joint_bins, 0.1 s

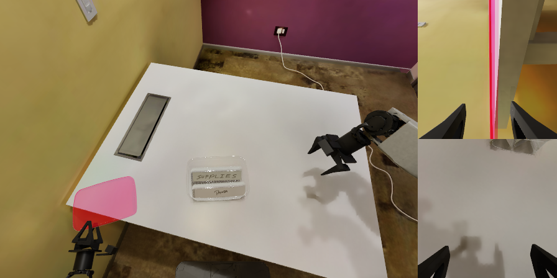R joints -15 -60 31 99 1 -2 80, 461 -301 201, -14 48 -87, 96 29 0, 79. L joints -37 34 -4 -73 -54 -3 -53, 292 509 11, 100 6 1, 1 1 -100, 44. Torso joints -224. Base. Head 0 58. Camera 161 58 838, 53 1 -85, 0 -100 -1

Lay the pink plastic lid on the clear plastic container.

128 128 128 128 128 128 128 225 128 127 128 128 128 128 130 99 128 128 128 128 128 128
